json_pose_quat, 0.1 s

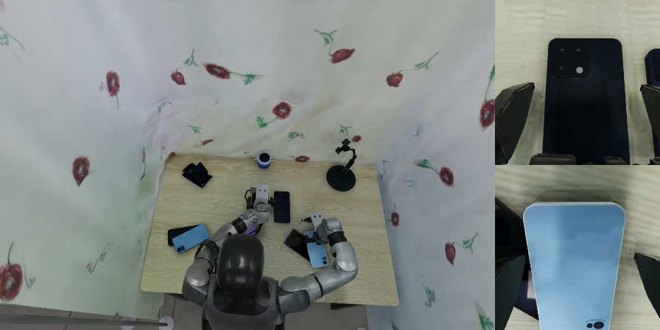R 250 -271 25, 8 0 -100, 20 -98 2, 81. L 404 -36 35, 69 1 -72, 2 -100 0, 81. Camera -86 -6 1206, 48 3 -87, 9 -100 1
{"right": {"position": [0.250, -0.271, 0.025], "rotation": [0.005, 0.994, 0.102, 0.041], "gripper": 0.081}, "left": {"position": [0.404, -0.036, 0.035], "rotation": [0.003, -0.928, -0.012, -0.373], "gripper": 0.081}}

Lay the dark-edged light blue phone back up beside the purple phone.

{"right": {"position": [0.248, -0.269, 0.018], "rotation": [0.000, 0.994, 0.105, 0.037], "gripper": 0.082}, "left": {"position": [0.404, -0.036, 0.037], "rotation": [0.002, -0.927, -0.017, -0.375], "gripper": 0.082}}
